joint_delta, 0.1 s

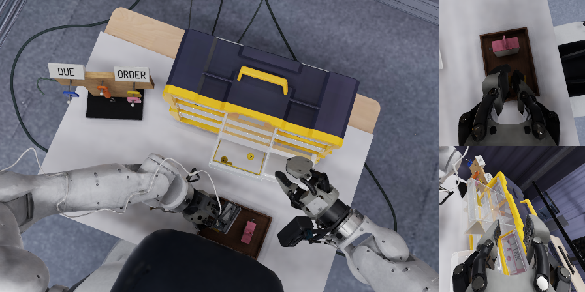R joints -1 -24 -40 -110 -70 22 -36, 357 -89 344, 38 92 -1, 63 -26 73, 38. L joints 61 -58 -18 -88 79 -37 -11, 217 -11 80, -12 -71 -69, -99 17 0, 3. Camera 204 -8 1376, 14 5 -99, 36 -93 0

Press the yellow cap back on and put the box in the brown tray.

R500500500500500500500501 L498490505518510499510497
